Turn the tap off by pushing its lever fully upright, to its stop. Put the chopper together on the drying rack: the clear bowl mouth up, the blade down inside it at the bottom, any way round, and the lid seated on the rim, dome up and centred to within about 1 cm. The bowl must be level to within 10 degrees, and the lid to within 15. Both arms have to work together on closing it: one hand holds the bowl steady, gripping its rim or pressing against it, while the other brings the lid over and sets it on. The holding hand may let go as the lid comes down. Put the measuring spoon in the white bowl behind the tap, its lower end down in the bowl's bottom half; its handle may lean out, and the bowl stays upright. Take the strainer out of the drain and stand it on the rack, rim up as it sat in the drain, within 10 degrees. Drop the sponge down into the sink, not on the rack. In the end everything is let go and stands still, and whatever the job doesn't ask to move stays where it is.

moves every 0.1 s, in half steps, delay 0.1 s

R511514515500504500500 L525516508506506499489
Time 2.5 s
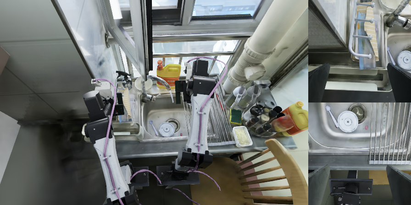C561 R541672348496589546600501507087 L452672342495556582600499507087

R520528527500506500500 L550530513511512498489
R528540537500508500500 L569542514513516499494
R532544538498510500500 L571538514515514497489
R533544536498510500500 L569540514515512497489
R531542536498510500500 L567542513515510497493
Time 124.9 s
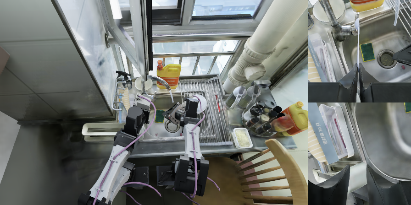C561 R516716351452562562563574475026 L492692348527538588595506468002

R506568499498486473500 L484468525507514534499
R507574497496486472500 L482468527508516537499
R508576500496484470500 L477468528507516541499
R507568497496486474500 L480468526507516534499
R507574495494486472500 L477468528506516538499
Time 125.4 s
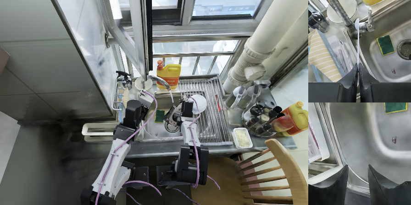C561 R517730350457571556576562479029 L486691352522545586589527463002

R509578498494484470500 L473468531505516540499
R507568497494486474500 L479468528507514534499
R510574494492486472500 L475468529506516538499
R511576498494486470500 L468468532505516542499
R509568496494488474500 L473470531506512536499
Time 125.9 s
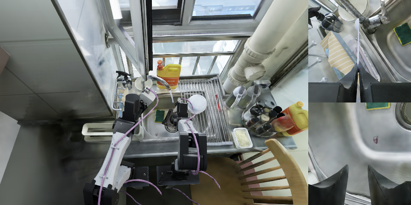C561 R518744350465580549587548485029 L481690356517551584578546457002

R510574490492488473505 L470470532508514539499
R511578496494486470505 L464470533505514542499
R509570496494486474500 L466470531506510538499
R513574495492486472500 L469476536505514540499
R518576504493486470500 L468480540507516543499
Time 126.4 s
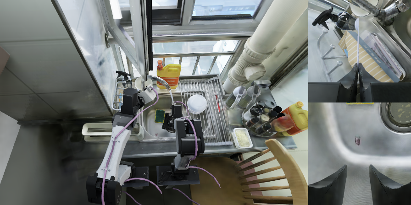C561 R519759349474587542594533491034 L475688361511555583562562451002

R516560504494488474500 L474482535507514534499
R526552520494488474505 L482494543507520532499
R536546551498486471505 L488506553509526533499
R544544569498486471507 L498532561506534530499
R550536571500488473505 L512556556500540527499
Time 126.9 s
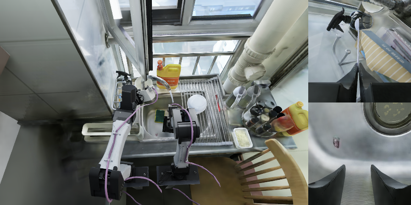C561 R522772349485593533598517497040 L470689369507553585543575450002

R549524566499490475500 L520570546497540522499
R547520556499492479505 L523564534496538516499
R540516548498494483505 L522552528497532512499
R533512542499496485500 L521540523498528508499
R527510537501496488500 L520536519499524506499
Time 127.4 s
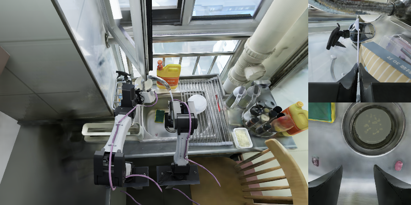C561 R530778358494595530600505503048 L471699378515554583524579444002

R524508532500498490500 L515534516497522503499
R520508527500498492500 L513530513497518503499
R520508527500498492500 L514528511497518503499
R519506527499498494500 L514526511500516502499
R519506527499500494500 L514528511500516502499
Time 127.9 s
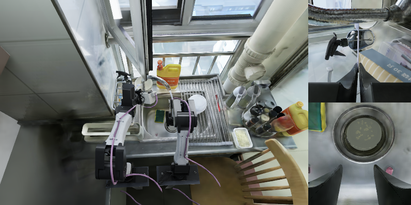C561 R533779361498596529600501505048 L473703381520554582517580443002

R517506526499500494500 L510528509498514502499
R512504521 L509524504496512501499
R508504518 L508518502496510499499
R507502516 L508514502498508498499
R507502516 L508512502498508498499
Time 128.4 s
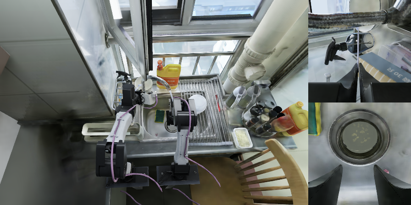C561 R534780363499596528600499506048 L473705382522555581513580442002

R507502516 L506514501498508498499
R507502516 L506512499498506500499
R506502512 L504508499
R505502507 L504502501
hold
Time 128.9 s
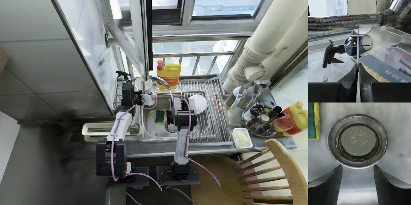C561 R535780364500596529600498506048 L474706382525555580512580441002

hold
hold
hold
R499516504 L502510511
R500530508 L501522521
R500542510 L502532525
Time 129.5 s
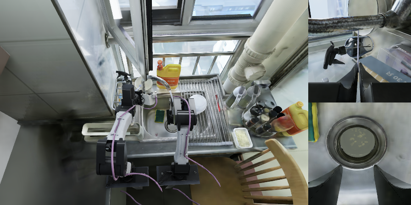C561 R535781365501596528600498506048 L474707383525554580512580442002

R499542512 L504534528
R499536514 L504528528
R499532514 L504526530
R499526512 L505520534
R500522510 L504518536
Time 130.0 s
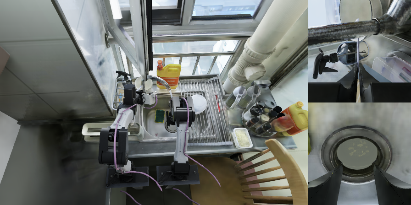C561 R535789366501596527600498506048 L474715388525556579512579440002

R498520508 L504510538
R500520508 L504500538
R498514508 L503486531506498499514
R499506506 L501482523504498499505
R499500506 L502478519
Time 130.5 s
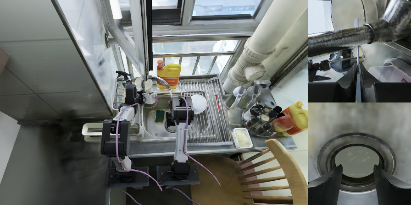C561 R535794367501596527600498506048 L475722392525557578512578439006

R498498508 L502474519506498499500
R499500506 L502472519506498499500
R499500506 L500474516506498499500
L501478513
L501490506502498500508
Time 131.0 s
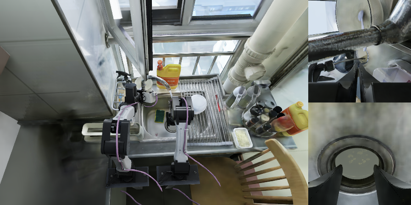C561 R535794367501596528600498505048 L475720394525556579512579440002

L499494504500498500508
L500498500500498500506
hold
hold
hold
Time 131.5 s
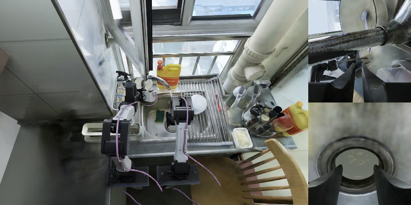C561 R535794368501596529600498505048 L475719394525555580512580441010

L500502498500500500510
L500502498500500500510
L500502498500500500505
hold
hold
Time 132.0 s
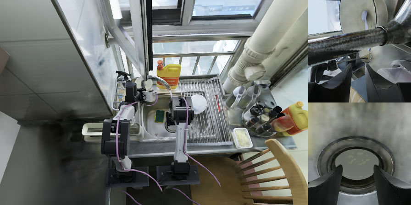C561 R535794368501596529600498505048 L475719394525555580513580441019

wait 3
L499494487
L497486477
L493476466
L493464457
L493450459
L492452461
L493462466
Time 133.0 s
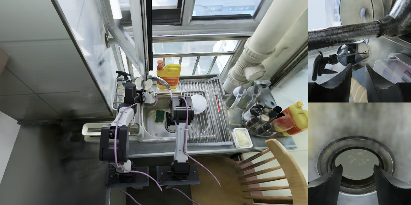C561 R535794368501596529600498505048 L474715389525556579513579440019

L494470470
L494476474
L493478476
L495478476
L495478478
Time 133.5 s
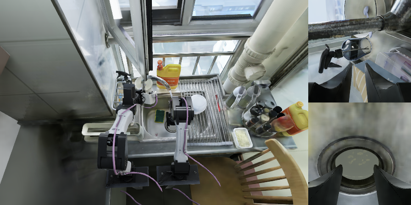C561 R535794368501596529600498505048 L474710385525555580513580441019

L495480478
L495480478
L494484482
L495488487
L494494488
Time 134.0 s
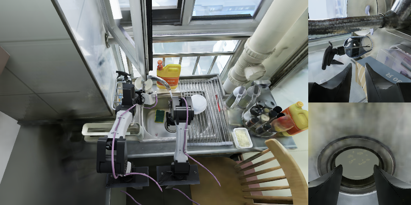C561 R535794368501596529600498505048 L474707383525555580513580441019

L494496488
L494496488
L494494488
L498494491
L499496496
hold
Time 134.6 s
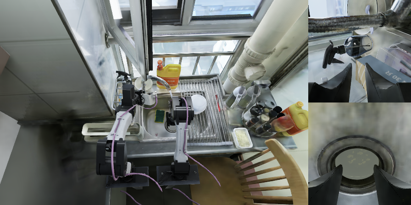C561 R535794368501596529600498505048 L474706382525555580513580441019

hold
hold
hold
R500500500500500500528
R500500500500500500528
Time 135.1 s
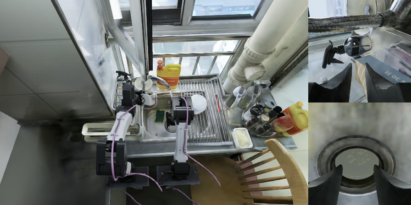C561 R535794367501596529600498505054 L474706382525555580512580441019

R500500500500500500515
R502500500500500500512
R502500500500500500512
R502500500500500500512
R502500500500500500512
R502500500500500500512
R502500500500500500512
R502500500500500500512
R502494500500500500512 L499492494500498498500
R502490500500500500512 L499482487501494494500
R502486502500500500512 L498474483502492492500
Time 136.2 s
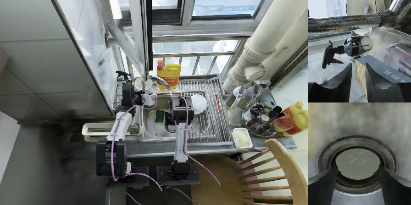C561 R535794368500596529600498506063 L474706381525555580512580441019

R502480502500500500512 L496472483502490490500
R502476502500500500512 L495474485500488490500
R501470506502500498512 L493478484500488490500
R500458508502500498512 L493476484500486490500
R500448508502500498512 L491472486502486490500
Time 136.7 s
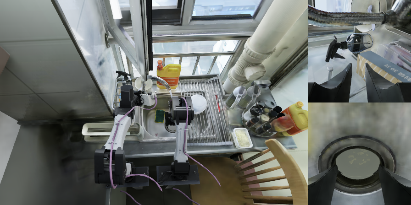C561 R535794367500596528600498506063 L474701377525553581518580442019

R498442508502500498512 L491472486502484490500
R498442508504500499512 L491474486502484490500
R494438509504500499512 L493474486502484490500
R491434510504500499512 L493476486502486490500
R481434510506500499512 L495478487503486488500
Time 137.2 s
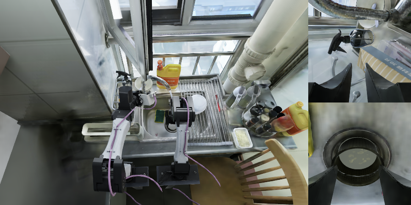C561 R535787367500596527600498506063 L473695374523550583526579445019

R473436512506502499512 L495480485503486488500
R455426510506500499511 L497484485501486488500
R442416510506500501511 L498488483499486485500
R446404502509504504511 L497492485499488485500
R458396495513508505500 L499494485501488486500
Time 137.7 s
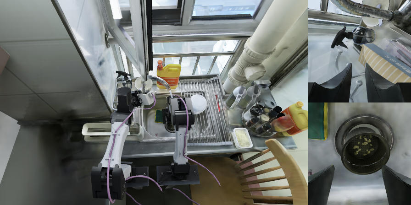C561 R530778365502597524600496507074 L472690370522547586534579448019

R474408496513510505500 L500498490498490489500
R485412484511514505500 L500500490498490489508
R494416470509514504500 L502500492500490490508
R501410459509516504500 L502498490501490488505
R500430482512512503500 L503500495500492492500
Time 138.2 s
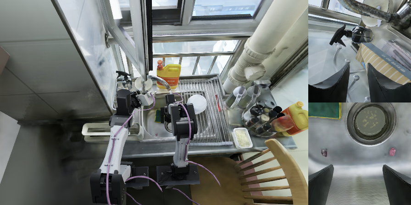C561 R527763358501597526600498500076 L472689367522545587541576450027

R504428484512514503500 L505498495500492490505
R509426471508514502500 L506500493500494490505
R511414461510516502500 L506500491503494488500
R516402475512518503500 L508498492503492488500
R519402480508518502500 L508498492503492486500
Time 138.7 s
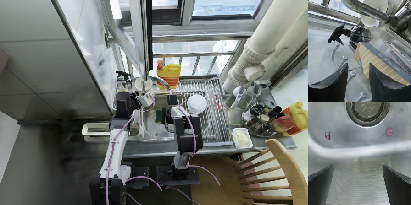C561 R528750351502596527600500493076 L473689365522543588546574452031

R522404486506518501500 L508498492501492486500
R525398506508518502500 L508500492501492486508
R531390519512516501500 L508500492501492486508
R532394524512516501500 L510502492501494486505
R545408516512514501500 L510502492504494484505
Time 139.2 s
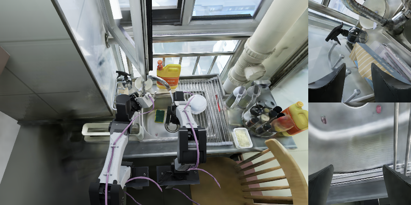C561 R534735344504598520598499482076 L474688362523540589553571454038

R560420514513514499500 L510502492504494484505
R559432509513510499500 L510502492501494486500
R564444508515504497500 L510502494501494486505
R570452506515502497500 L510500494502494484505
R580458502515502495500 L510502492502494484500
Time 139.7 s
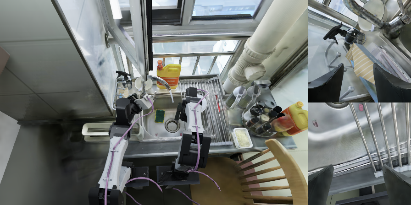C561 R548727343508598519595498469076 L475688360524536590559568457045

R552460508515498497500 L509502496501494488500
R551460510515496497500 L511502496501496488505
R561460510515498495500 L509502496501494488505
R570460510515500495500 L510502494501494488500
R553464512513498495500 L507500495502494490500
